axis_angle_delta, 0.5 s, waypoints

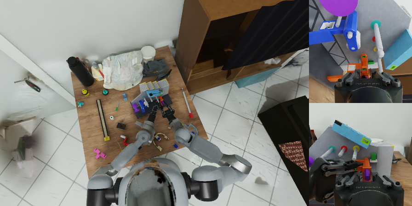R 511 -98 125, 91 33 -27, 34 -94 1, 28. L 528 -74 126, 90 -41 -13, 6 -16 98, 25. Camera 78 -21 1264, 36 -2 -93, -8 -100 -1

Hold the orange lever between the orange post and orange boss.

right position: -5.0 -2.8 1.3; rotation: -0.31 0.32 0.90 2.4; gripper: 2.9
left position: -5.0 1.5 1.2; rotation: 0.75 -0.32 -0.58 2.7; gripper: 2.5
